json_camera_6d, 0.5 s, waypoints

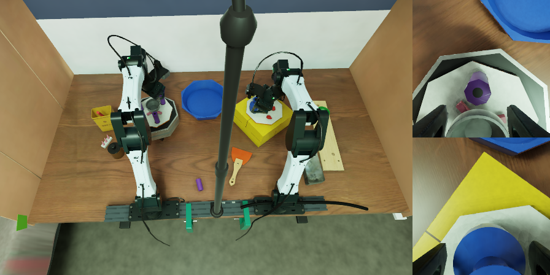R 216 -142 1026, -41 32 86, 32 -83 46, 62. L -212 -192 1013, 19 22 96, 80 53 -28, 48. Camera 992, 0 -47 -88
{"right": {"position": [0.216, -0.142, 1.026], "rotation": [-0.856, -0.459, -0.238, 0.317, -0.829, 0.460], "gripper": 0.062}, "left": {"position": [-0.212, -0.192, 1.013], "rotation": [0.572, -0.817, 0.068, 0.797, 0.534, -0.281], "gripper": 0.048}}

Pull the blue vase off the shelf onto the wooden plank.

{"right": {"position": [0.216, -0.141, 1.027], "rotation": [-0.855, -0.461, -0.236, 0.318, -0.827, 0.464], "gripper": 0.028}, "left": {"position": [-0.212, -0.192, 1.013], "rotation": [0.572, -0.817, 0.068, 0.797, 0.535, -0.281], "gripper": 0.048}}
